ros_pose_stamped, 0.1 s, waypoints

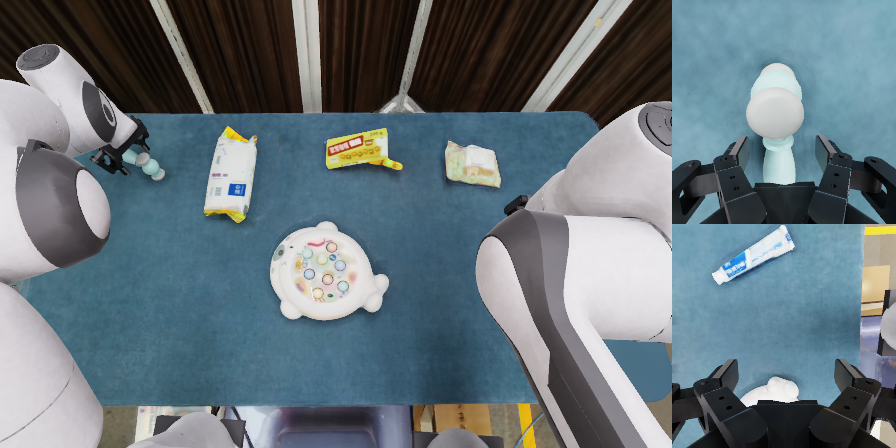R 324 -253 299, -3 -2 -100, -100 0 3, 85. L 612 507 35, 0 0 -100, -88 48 0, 60. Camera 162 -4 856, 36 2 -93, 6 -100 1
right_pose: {position: {x: 0.3243, y: -0.2530, z: 0.2993}, orientation: {x: 0.708, y: -0.706, z: -0.004, w: 0.018}}
right_gripper: {position: 0.0849}
left_pose: {position: {x: 0.6123, y: 0.5071, z: 0.0354}, orientation: {x: 0.512, y: -0.859, z: -0.001, w: 0.001}}
left_gripper: {position: 0.0595}

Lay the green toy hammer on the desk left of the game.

left_pose: {position: {x: 0.6174, y: 0.5093, z: 0.0308}, orientation: {x: 0.520, y: -0.854, z: -0.001, w: 0.001}}
left_gripper: {position: 0.0590}
